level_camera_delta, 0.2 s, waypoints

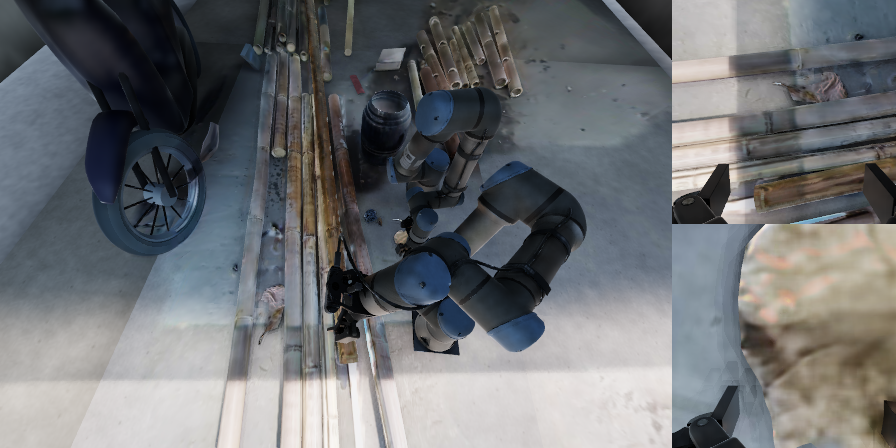R 344 1170 533, 0 100 1, 97 0 25, 87. L -6 665 154, -48 88 5, 8 -1 100, 88. Camera 1191, 0 86 51, 100 0 0

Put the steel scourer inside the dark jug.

R500474499500499500501
